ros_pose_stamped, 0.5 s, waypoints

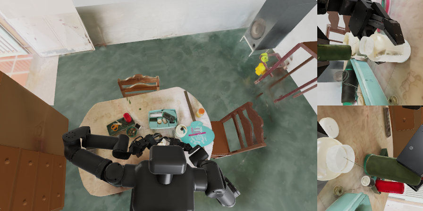R 234 9 41, 19 92 -34, 98 -20 0, 55. L 246 25 171, 49 -68 -55, 76 64 -11, 25. Camera 17 40 1204, 41 1 -91, 5 -100 2
right_pose: {position: {x: 0.2338, y: 0.0093, z: 0.0406}, orientation: {x: -0.633, y: -0.516, z: -0.448, w: 0.363}}
right_gripper: {position: 0.0553}
left_pose: {position: {x: 0.2464, y: 0.0248, z: 0.1711}, orientation: {x: 0.349, y: 0.809, z: -0.243, w: 0.405}}
left_gripper: {position: 0.0247}

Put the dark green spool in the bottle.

right_pose: {position: {x: 0.2337, y: 0.0094, z: 0.0407}, orientation: {x: -0.633, y: -0.516, z: -0.448, w: 0.363}}
right_gripper: {position: 0.0145}
left_pose: {position: {x: 0.2377, y: 0.0178, z: 0.1669}, orientation: {x: 0.374, y: 0.787, z: -0.244, w: 0.425}}
left_gripper: {position: 0.0000}
